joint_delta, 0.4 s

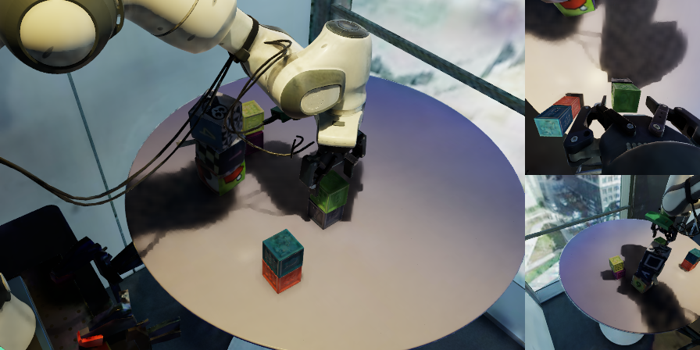R joints -9 35 0 -100 -1 135 82, 660 -111 98, 1 0 -100, 100 0 1, 88. Camera 128 -609 807, 42 59 -69, 81 -59 0

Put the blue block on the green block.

R482351483359507481467500
